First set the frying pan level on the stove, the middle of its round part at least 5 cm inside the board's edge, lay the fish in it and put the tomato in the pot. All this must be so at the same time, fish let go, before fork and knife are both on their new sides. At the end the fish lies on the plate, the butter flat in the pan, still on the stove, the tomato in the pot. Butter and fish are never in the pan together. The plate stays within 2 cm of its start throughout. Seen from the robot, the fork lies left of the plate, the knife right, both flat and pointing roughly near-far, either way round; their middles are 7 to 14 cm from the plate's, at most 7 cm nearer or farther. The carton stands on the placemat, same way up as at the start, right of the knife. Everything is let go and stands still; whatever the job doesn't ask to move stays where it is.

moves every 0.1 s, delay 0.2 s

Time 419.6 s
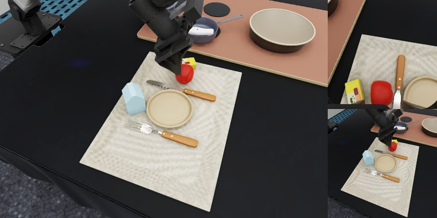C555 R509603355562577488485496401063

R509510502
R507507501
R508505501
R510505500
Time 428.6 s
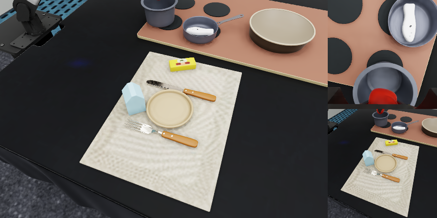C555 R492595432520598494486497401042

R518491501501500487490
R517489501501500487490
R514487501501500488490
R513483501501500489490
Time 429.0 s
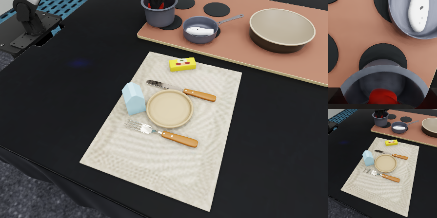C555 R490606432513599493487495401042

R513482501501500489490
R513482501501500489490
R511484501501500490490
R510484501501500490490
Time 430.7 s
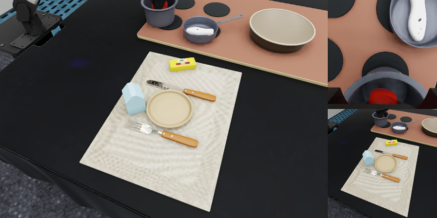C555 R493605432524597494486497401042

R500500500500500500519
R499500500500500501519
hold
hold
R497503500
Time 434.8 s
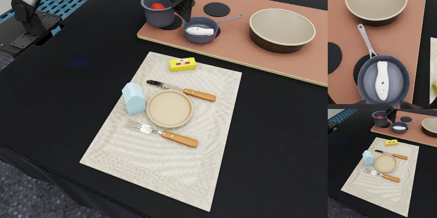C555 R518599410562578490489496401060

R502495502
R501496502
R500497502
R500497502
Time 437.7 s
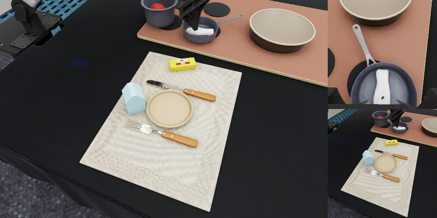C555 R525606409562578490489497401045

R507515502
R507511502
R507509502
R507509502
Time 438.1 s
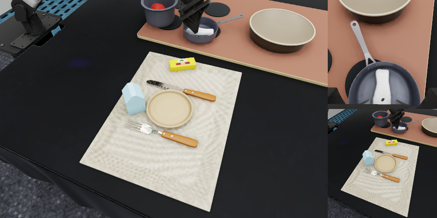C555 R526609409561578491489497401045

R506510502
R504510501
R502507500
R501503499
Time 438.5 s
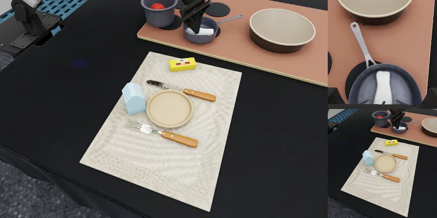C555 R527610409562578490488497401045

hold
hold
hold
hold
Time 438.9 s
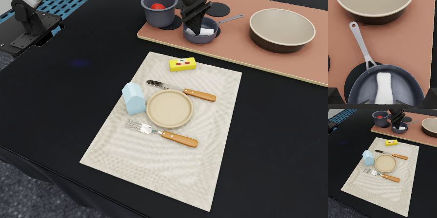C555 R527611409563577489487496401045

R498501500
R498501500
R498501500
hold
hold
R498501500
hold
R498501500
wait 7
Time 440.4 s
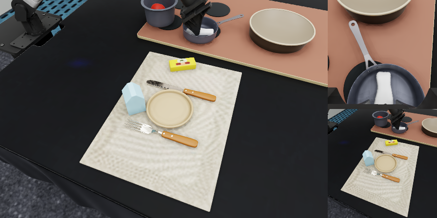C555 R527611409562578489487496401045

R500499500500500500460
R500499500500500500460
R500499500500500500468
R500499500500500500470
R500499500500500500470
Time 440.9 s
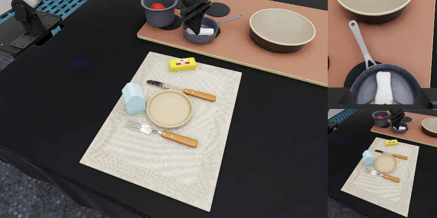C555 R527611409562578489487496401031

R500499500500500500470
R499483496
R499467493
R498458480500502500490
R500453468500503498490
R495470454500504499490
R489490446500505502490
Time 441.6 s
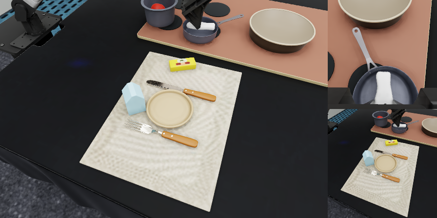C555 R528603408563577489487496401031

R485503448501504505490
R487503454501502504490
R491502459501501502490
R493503461501500501490
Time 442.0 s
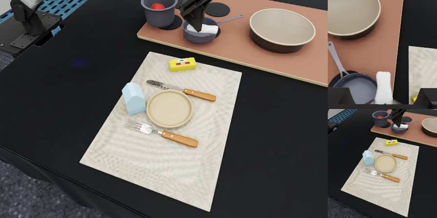C555 R525598393562576483478495402031

R492505460501500501490
R490506457501501501490
R489505457501501501490
R488504456501501500490
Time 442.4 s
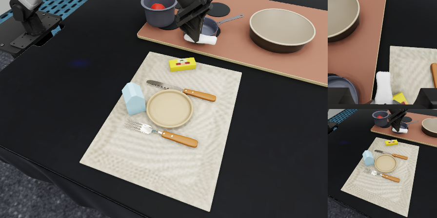C555 R522598378561577479473495404031

R488503457501501500490
R488503459501501500490
R487503459501501500490
R485504459501501500490
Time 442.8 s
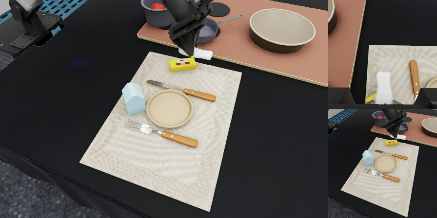C555 R517598364559577476467495406031

R483504461501501500490
R482504461501501500490
R481504461500501500490
R484504467
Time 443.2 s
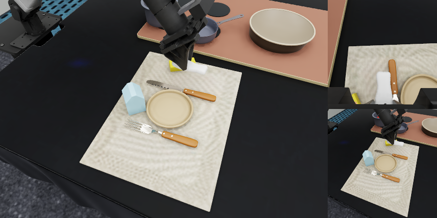C555 R511599351558577473462496408031

R483507467501500500490
R484510468
R489509475501499500490
R491513478
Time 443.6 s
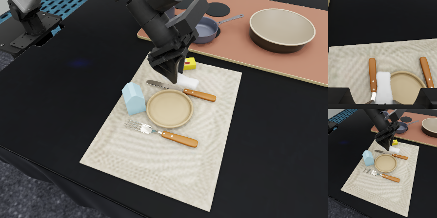C555 R505599339556577470458495409031

R494514482500498499490
R496515486
R498519488
R499518489
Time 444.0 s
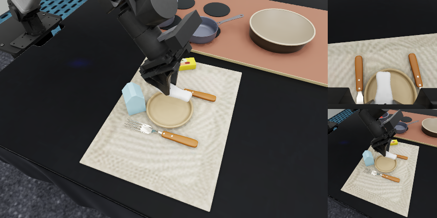C555 R500602333555578469456495410031

R503512489499498497490
R504510489498498496490
R505508491499498496490
R503510492499498497490
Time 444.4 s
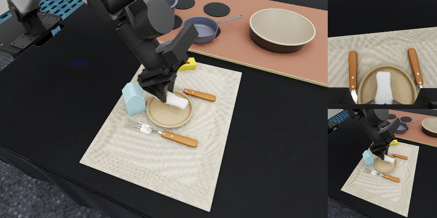C555 R499607332554579470456496410031

R503507491499498497490
R503509491499498497490
R502509491499498498490
R502508492499498498490
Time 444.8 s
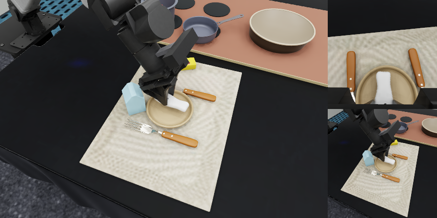C555 R499609331554578470456496410031

R502507493500497498490
R501507494500498498490
R501507494
R501507494
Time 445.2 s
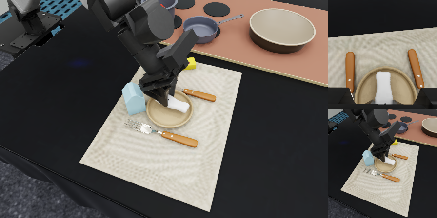C555 R499609331555578469456495410031

R501505494
R501505496
R501504499
R502501501
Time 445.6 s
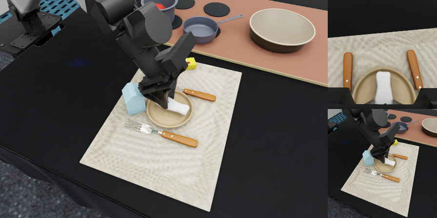C555 R499610329556577470457496410031

R502499502
R501499501
hold
hold
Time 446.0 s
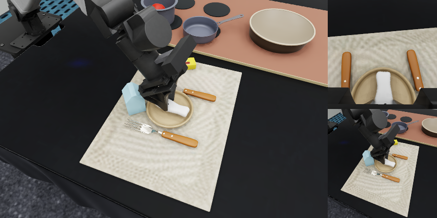C555 R500611329557577470458496410031

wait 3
R500499501500500500527
R500499501500500500527
R500499501500500500526
R500499501500500500507
hold
hold
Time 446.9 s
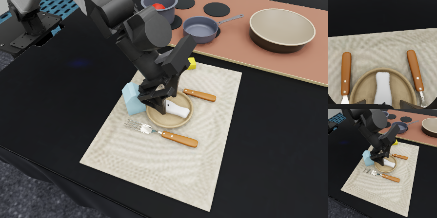C555 R500611329557577470458496410059

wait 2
R498483502
R496467504
R494450510499495499500
R493433515499490498500
R497435528498484497500
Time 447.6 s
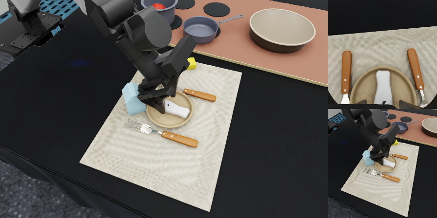C555 R499611329556578471458497409057

R502437539498480496500
R504451548498478495500
R507468556499476495500
R506482547499480497500
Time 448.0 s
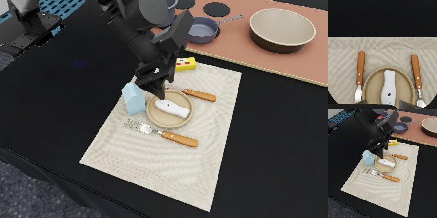C555 R499599334560577478469497405057

R508487542498480495500
R507485538497480493500
R504479530496484492500
R508474530495484490500
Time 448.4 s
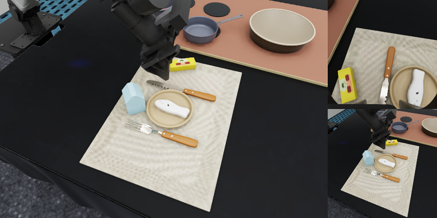C555 R500601350562578493489500401057

R511472528494484489500
R510475528495485490500
R509478525496487491500
R509482520496490492500
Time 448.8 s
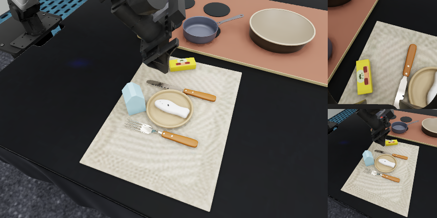C555 R500603360564577503504501400057

R508483515496493493500
R509482511496495493500
R509480509496496493500
R508478508497497493500
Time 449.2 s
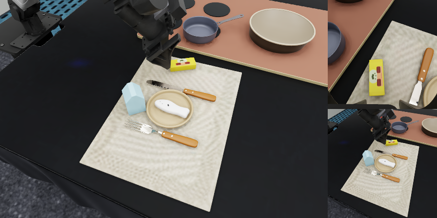C555 R501606366564576508512500401057

R508478508497497493500
R507478508497497493500
R507478508497497493500
R507476506497498494500
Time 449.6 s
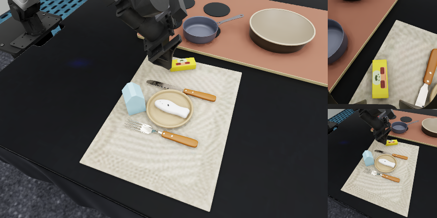C555 R502608368565576509514500401057

R507474504497498494500
R507473503497498494500
R506473502497499494500
R506473502497499494500
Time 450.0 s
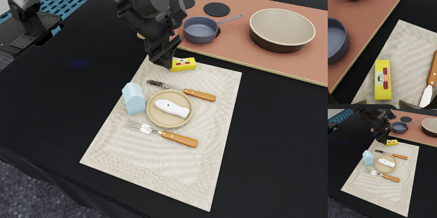C555 R502609369565575510515500401057

R506473502497499494500
R505476502497499495500
R504483501498499496500
R502494501
R500503500
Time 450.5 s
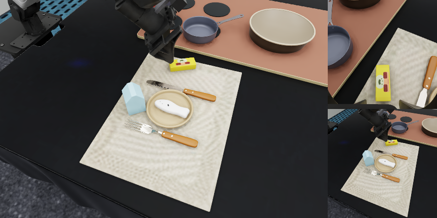C555 R504603370569572509516497401057

R499506500
R499505500
R499505500
R499505500
R499505500
R499505500
R499505500
R499505500
R499505500
R499505500
R499505500
R499505500
R499504500
R499504500
R499504500
R509511501
R517516502
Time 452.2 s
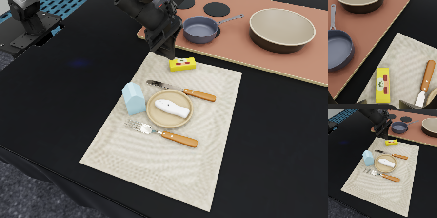C555 R504601370570571508516496401057

R519513502
R519509503
R519503501498502497500
R519499497498503496500
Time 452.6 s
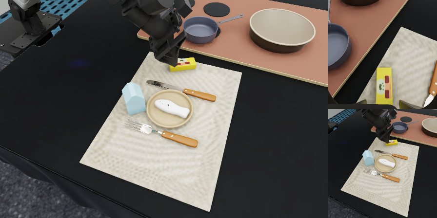C555 R506609371567574511518498402057

R519499495497504496500
R517499494497504496500
R515499494497504496500
R515497494497504496500
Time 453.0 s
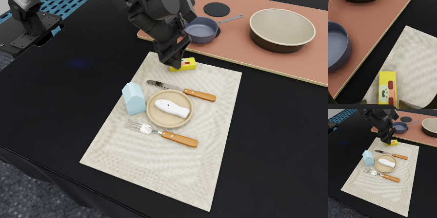C555 R509613372566574512519499402057

R514497493497504496500
R514498493497504497500
R513497494497504497500
R512495494497504497500
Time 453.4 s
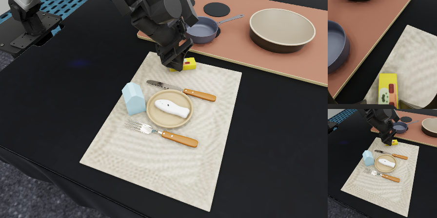C555 R510615373567574512519499402057

R510494494497504497500
R510494494497504497500
R510495495497504497500
R509494495497504497500
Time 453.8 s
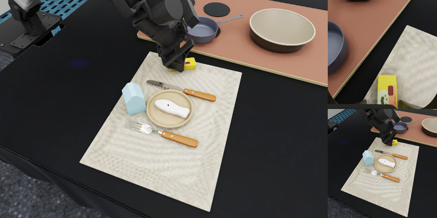C555 R511616372567573512519499402057

R508494495498503498500
R505495496499502498500
R503496496
R500498498
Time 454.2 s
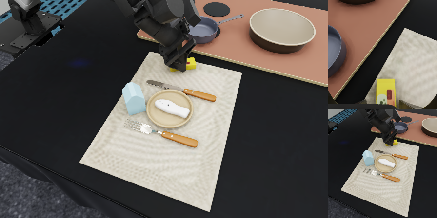C555 R513615372568572510517497402057

hold
hold
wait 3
R499500500500500501460
R499500500500500501460
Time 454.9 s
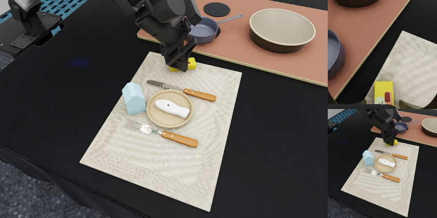C555 R514614371569571509516496401057

R499500500500500501460
R499500500500500501471
R499500500500500501472
R499500500500500501472
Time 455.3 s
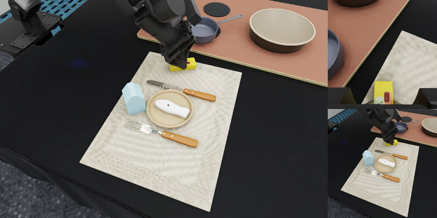C555 R514614371569572508516496401030

R498484501
R498468502
R502454509
R505447516
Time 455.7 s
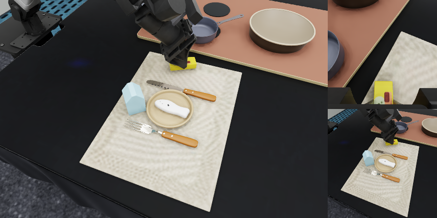C555 R514612371569572508516496401030

R509458530
R512473543502500501490
R511485546
R511492546502501502490
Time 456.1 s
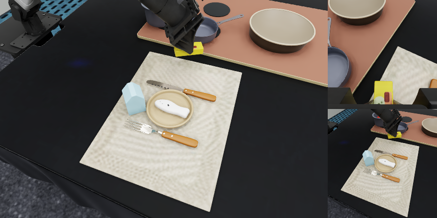C555 R518599373571571507515494401030

R513492541
R515492537501503499490
R515496538501504499490
R515499535501503499490
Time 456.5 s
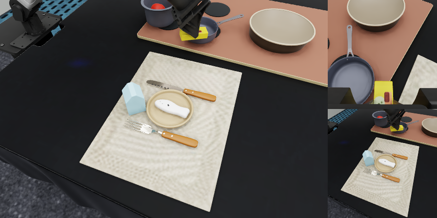C555 R523598389569572510518496402030

R514502531500503499490
R514502525500503499490
R511503515500503499490
R510504511500503498490
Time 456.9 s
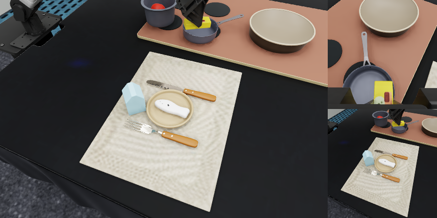C555 R526597401568572509517496402030

R507504509
R508504510
R508506512
R508507513
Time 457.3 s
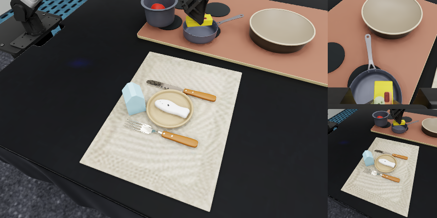C555 R528598404569572507515496401030

R508508513
R508508512
R507507510
R506506508
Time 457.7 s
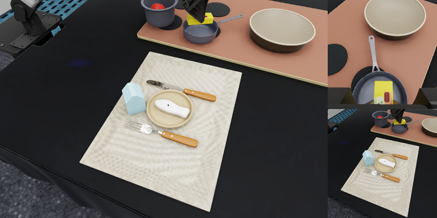C555 R529598407569572507515496401030

R506504505
R506503504
R505504503
R505504503
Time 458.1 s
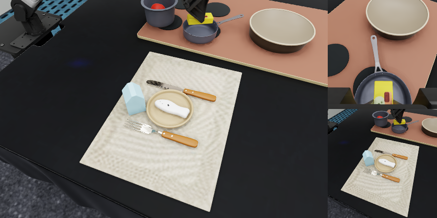C555 R529599408568573507515496401030

R504504503
R502505503
R499507503
R498507501
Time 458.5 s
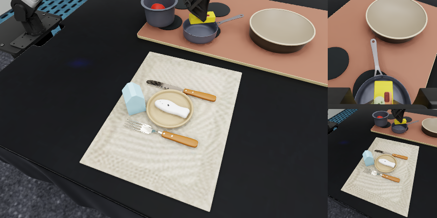C555 R531598408570571507514495401030

R497506500
R498503499
R498500499
hold
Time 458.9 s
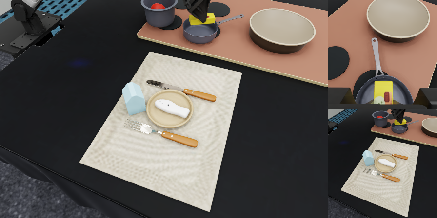C555 R531600409570571507514496401030

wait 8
R499507499
R498514498
R498519498
R500516498
R505506498500500497490
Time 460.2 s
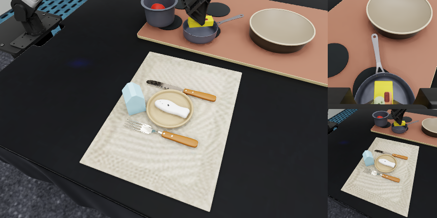C555 R530604410568573507515496401030

R509500498500500495490
R509500498500500495490
R507504497500500496490
R505508498500500497490
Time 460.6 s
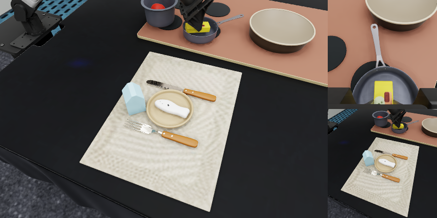C555 R529608410567574507515497401030

R505509497
R505507497
R506504497500500497490
R505503497
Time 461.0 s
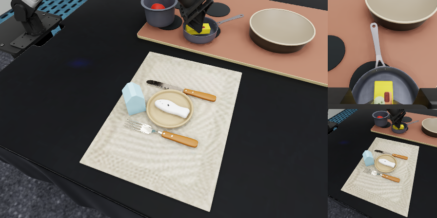C555 R529609410568573507515497401030

R504503497
R504504497
R503504498
R503503498
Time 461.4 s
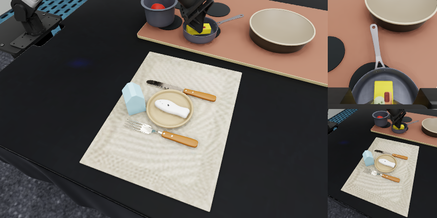C555 R529609410569572507514496401030

R502503498
R501502498
R500501498
hold
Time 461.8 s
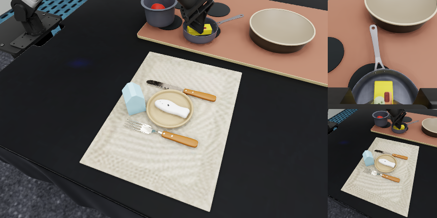C555 R530610409569572507514496401030

hold
hold
hold
hold
